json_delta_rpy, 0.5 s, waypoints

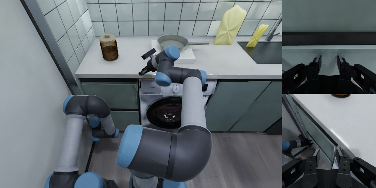R 605 -40 926, 43 52 -74, 78 -63 1, 35. L 660 341 355, 74 0 -68, 0 -100 -1, 35. Camera -126 -66 1496, 68 4 -73, 4 -100 -2

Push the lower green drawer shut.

{"right": {"position": {"x": 0.9, "y": 0.0, "z": 2.5}, "rotation": {"roll": 0.1, "pitch": -0.2, "yaw": 0.0}}, "left": {"position": {"x": 4.1, "y": 0.0, "z": -1.4}, "rotation": {"roll": 0.0, "pitch": -0.1, "yaw": 0.0}}}
